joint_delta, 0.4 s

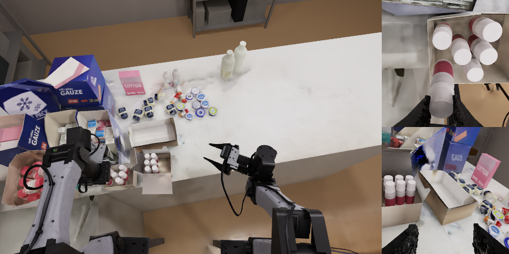R joints -1 88 25 47 -68 -30, 312 -79 156, 39 91 -12, 90 -35 26, 49. L joints 14 79 62 -72 0 8, 217 286 126, 1 1 -100, 10 -99 -1, 20. Camera 52 -23 878, 44 1 -90, 3 -100 0

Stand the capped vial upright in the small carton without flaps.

R500500500500500500501 L500498469537500500490
